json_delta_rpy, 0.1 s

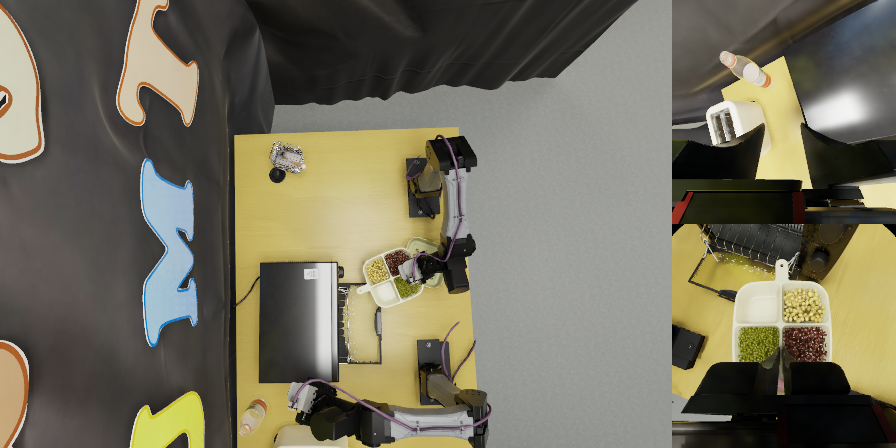R 82 -20 138, 74 29 -61, 33 -94 -4, 4. L 386 307 263, 74 -5 -67, -32 -90 -29, 56. Camera 294 -48 1384, 0 -11 -99, -100 4 0

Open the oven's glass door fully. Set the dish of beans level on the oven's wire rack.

{"right": {"position": {"x": 3.7, "y": 25.5, "z": 0.2}, "rotation": {"roll": 0.0, "pitch": 0.0, "yaw": -1.7}, "grip": 0.00}, "left": {"position": {"x": 17.3, "y": 13.1, "z": -6.0}, "rotation": {"roll": -3.4, "pitch": -1.0, "yaw": 4.2}, "grip": 0.65}}
